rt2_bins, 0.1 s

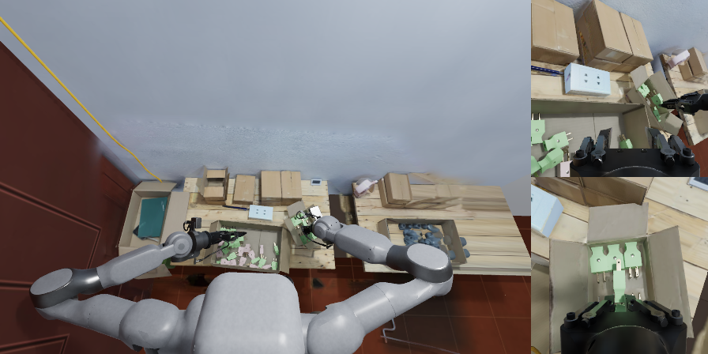R 406 -261 79, 24 11 -97, 40 -92 0, 13. L 346 51 199, 32 -71 -63, -21 -70 69, 47. Camera 79 -49 1316, 44 0 -90, 3 -100 1

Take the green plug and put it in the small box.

0 128 128 124 128 128 128 255 128 128 128 128 128 128 117
